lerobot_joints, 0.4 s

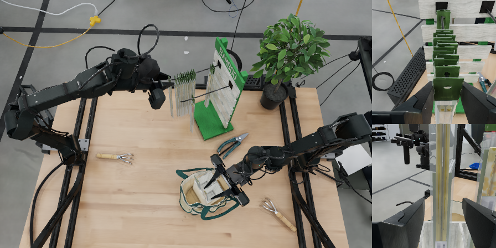R joints 14 83 29 46 -20 -3, -151 -78 193, -55 83 -13, 83 55 0, 35. L joints 27 80 79 -26 2 2, 187 69 327, 35 -81 -46, -92 -40 0, 24. Camera -292 1 1032, 42 1 -91, 3 -100 0
{"right_j1.pos": 13.5, "right_j2.pos": 82.5, "right_j3.pos": 28.7, "right_j4.pos": 45.7, "right_j5.pos": -20.0, "right_j6.pos": -3.1, "right_grip.pos": 44, "left_j1.pos": 26.9, "left_j2.pos": 80.4, "left_j3.pos": 78.8, "left_j4.pos": -26.3, "left_j5.pos": 2.5, "left_j6.pos": 1.6, "left_grip.pos": 30}

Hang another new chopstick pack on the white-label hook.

{"right_j1.pos": 14.7, "right_j2.pos": 85.1, "right_j3.pos": 29.8, "right_j4.pos": 47.1, "right_j5.pos": -18.4, "right_j6.pos": -3.2, "right_grip.pos": 45, "left_j1.pos": 26.8, "left_j2.pos": 82.0, "left_j3.pos": 79.4, "left_j4.pos": -25.3, "left_j5.pos": 2.4, "left_j6.pos": 1.5, "left_grip.pos": 17}
